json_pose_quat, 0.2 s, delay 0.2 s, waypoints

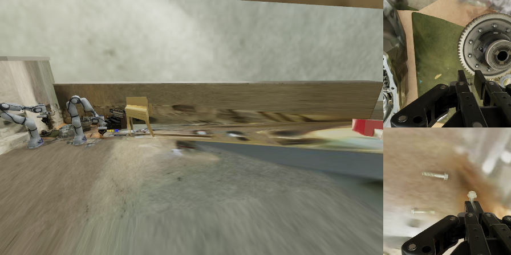R 77 -614 57, 6 10 -99, -22 97 8, 5. L 331 283 214, 0 0 -100, -1 100 0, 17. Camera -2819 -1555 1229, 92 -17 -36, -19 -98 0
{"right": {"position": [0.077, -0.614, 0.057], "rotation": [0.038, -0.110, 0.992, 0.047], "gripper": 0.005}, "left": {"position": [0.331, 0.283, 0.214], "rotation": [0.002, 0.003, -1.000, 0.002], "gripper": 0.017}}

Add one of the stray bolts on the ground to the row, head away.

{"right": {"position": [0.129, -0.604, 0.197], "rotation": [0.019, -0.259, 0.966, 0.008], "gripper": 0.000}, "left": {"position": [0.331, 0.283, 0.213], "rotation": [0.003, 0.002, -1.000, 0.001]}}
